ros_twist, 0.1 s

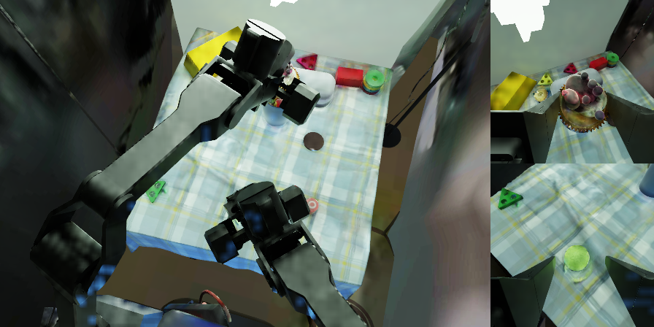R 304 41 54, 43 41 -80, 69 -72 0, 62. L 543 41 164, 71 -27 -65, -36 -93 0, 51. Camera 149 2 753, 33 9 -94, 26 -96 0

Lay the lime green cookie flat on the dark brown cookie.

right_twist: {linear: {x: 0.013, y: -0.006, z: 0.000}, angular: {x: 0.00, y: 0.00, z: 0.00}}
right_gripper: {position: 0.062}
left_twist: {linear: {x: -0.003, y: -0.003, z: -0.003}, angular: {x: 0.00, y: 0.00, z: 0.00}}
left_gripper: {position: 0.039}
